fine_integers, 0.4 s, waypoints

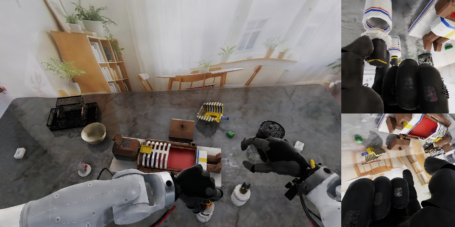R 382 -226 194, 16 85 -51, -99 12 -10, 33, tips -18 -129 217, -4 -164 201, -6 -114 116, 1 -118 100, 4 -112 83. L 279 -114 113, -40 -35 -85, 66 -75 0, 21, tips -10 152 193, -3 172 185, -14 134 98, -5 130 90, 3 129 80. Camera 93 -19 711, 66 1 -75, -1 -100 -2
38245,-22563,19416,-14988,16074,7469,3269,-1794,-12910,21696,-378,-16358,20104,-602,-11442,11580,108,-11771,9984,400,-11240,8302,27858,-11436,11315,26659,9962,-7576,2130,-1031,15242,19318,-330,17191,18488,-1360,13420,9801,-488,12959,9041,305,12854,8011

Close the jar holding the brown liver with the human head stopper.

38244,-22560,19415,-14990,16080,7462,3562,-1779,-12912,21694,-360,-16328,20087,-586,-11439,11600,105,-11772,9981,390,-11248,8290,27751,-11372,10100,26642,9962,-7654,0,-1050,15258,19317,-333,17199,18492,-1353,13418,9810,-490,12960,9039,306,12854,8012
